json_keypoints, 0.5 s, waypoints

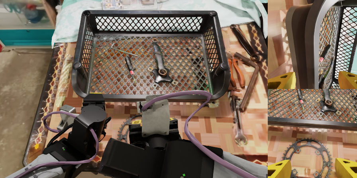R 174 -19 214, 76 6 -65, 10 -99 2, 48. L 280 141 94, 87 0 -49, 49 -1 87, 46. Camera -1 -2 705, 48 5 -88, 2 -100 -4
{"right": {"points": [83.2, -26.0, 291.6, 170.7, 15.0, 212.7, 177.4, -52.7, 214.3]}, "left": {"points": [175.5, 140.6, 153.4, 296.0, 140.9, 122.6, 263.5, 141.5, 65.4]}}

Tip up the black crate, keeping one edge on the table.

{"right": {"points": [83.1, -25.3, 291.4, 171.2, 14.5, 212.6, 177.3, -52.9, 214.5]}, "left": {"points": [175.6, 140.2, 154.4, 296.5, 142.5, 125.1, 265.1, 142.4, 68.1]}}
